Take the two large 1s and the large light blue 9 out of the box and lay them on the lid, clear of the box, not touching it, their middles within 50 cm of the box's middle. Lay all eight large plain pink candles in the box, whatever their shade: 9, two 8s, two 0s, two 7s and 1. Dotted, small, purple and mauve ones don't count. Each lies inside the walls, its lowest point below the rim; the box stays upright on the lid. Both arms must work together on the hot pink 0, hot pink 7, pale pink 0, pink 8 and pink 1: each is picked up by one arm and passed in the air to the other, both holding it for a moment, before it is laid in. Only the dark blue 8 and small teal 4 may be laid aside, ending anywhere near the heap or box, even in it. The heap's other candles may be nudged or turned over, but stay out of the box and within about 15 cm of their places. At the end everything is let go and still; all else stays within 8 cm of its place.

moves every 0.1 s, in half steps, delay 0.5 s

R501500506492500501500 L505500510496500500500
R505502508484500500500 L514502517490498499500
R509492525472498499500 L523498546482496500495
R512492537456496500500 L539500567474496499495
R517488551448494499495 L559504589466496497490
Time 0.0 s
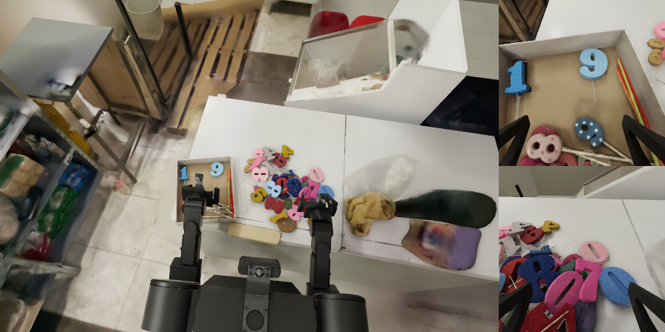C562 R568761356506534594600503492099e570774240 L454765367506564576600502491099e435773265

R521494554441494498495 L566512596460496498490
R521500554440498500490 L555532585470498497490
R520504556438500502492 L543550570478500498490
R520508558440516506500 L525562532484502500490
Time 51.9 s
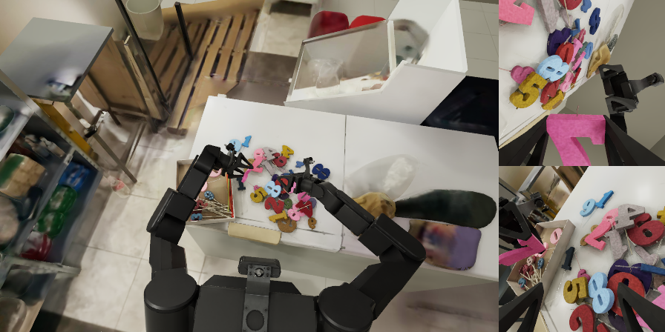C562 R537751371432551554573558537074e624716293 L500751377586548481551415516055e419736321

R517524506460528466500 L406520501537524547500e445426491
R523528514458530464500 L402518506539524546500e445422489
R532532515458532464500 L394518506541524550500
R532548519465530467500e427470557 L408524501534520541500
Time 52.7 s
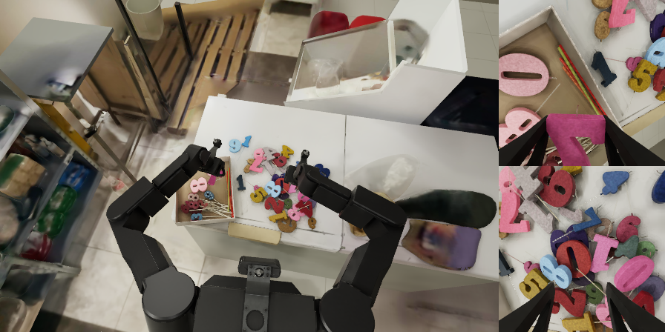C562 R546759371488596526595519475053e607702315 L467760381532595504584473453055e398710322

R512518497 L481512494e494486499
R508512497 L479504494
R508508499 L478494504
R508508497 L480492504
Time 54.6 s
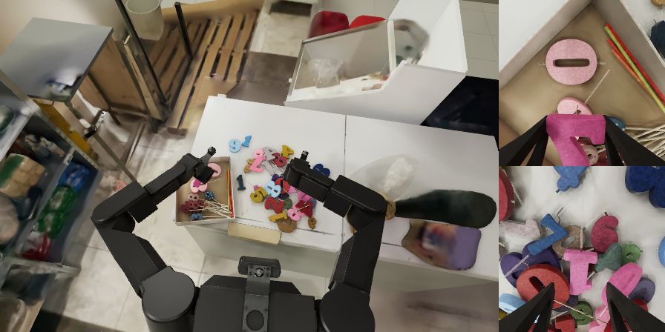C562 R551772374508599510591497460053e595702323 L454767381513597522581502441055e392705318

R497526492 L514528495
R497524490 L511522493
R497524488 L514516495
R499524488 L514516495
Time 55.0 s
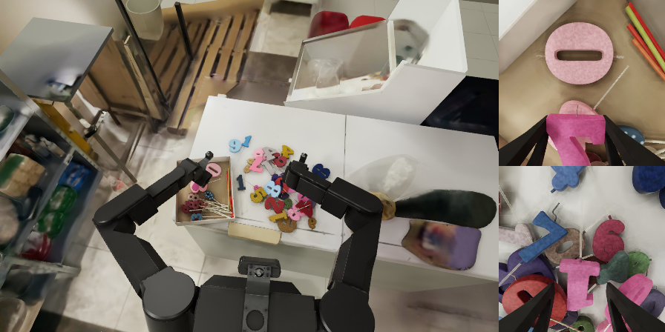C562 R552777375509599512591496460053e594705323 L451776381511597521582503443055e392708317

R499524488498500496495 L514514495498502500514
R499526488498500496495 L510512495498502500510
R499526488496500498490 L504500498500500500506
R501526486496500498490 L500490500
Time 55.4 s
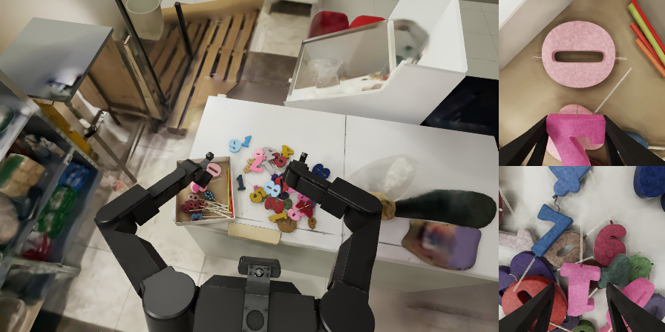C562 R552777376509599512591497459053e594706323 L451778381511597521582503443055e393709318

R503524486496500496490 L502470500
R507524485496502496490 L502452502
R507516485494502497490 L502432504
R504506483494500497490 L505418506
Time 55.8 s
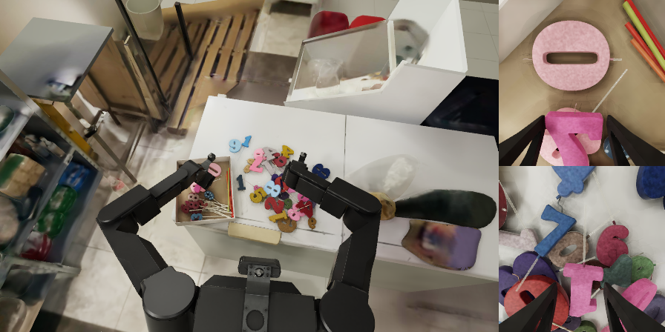C562 R551778377509599513592497460046e593706323 L452779381511597521582503442065e394709318

R505480487498500496490 L501430506
R501452494500498498490 L491448507
R498448498502496500491 L488472503
R501446508504496500495 L490480501
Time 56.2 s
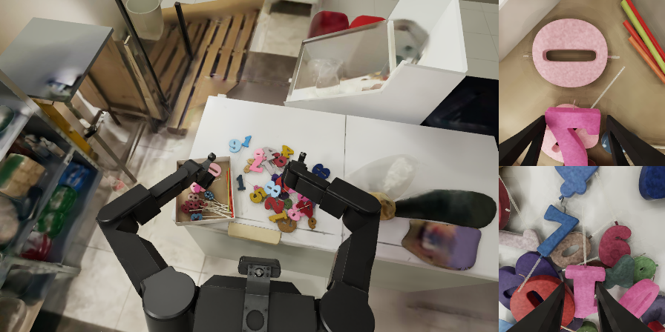C562 R551778377509599513591497460030e593706323 L453777380510598519581503442064e394708318

R502472502 L490480503
R502488500 L490480503
R502492500 L490480503
R502492500 L490480503
